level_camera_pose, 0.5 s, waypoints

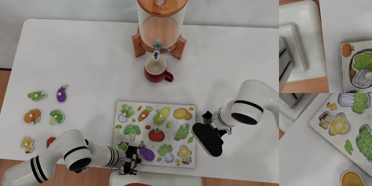R 203 786 108, 0 100 0, -60 0 80, 13. L -49 820 -7, 39 92 -7, 18 -1 98, 0. Camera 836, -5 96 28, 100 5 0
R551697277500600500440500580013 L488705248539592493518499598000

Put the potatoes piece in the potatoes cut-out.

R529700290500600500502500600000
